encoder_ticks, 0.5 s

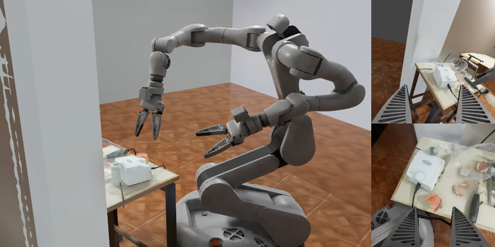R joints 23 -29 -94 -87 95 -65 -3, 573 24 131, 21 31 -93, 83 -55 0, 82. L joints 140 -18 -9 -167 -16 31 -12, 358 261 179, 93 1 -36, 13 -94 31, 119. Camera 569 1789 829, -9 -93 -34, -100 10 0
2306,1714,974,1063,3125,1310,2019,82,3641,1841,1946,148,1866,2406,1914,119

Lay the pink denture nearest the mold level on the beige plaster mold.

done
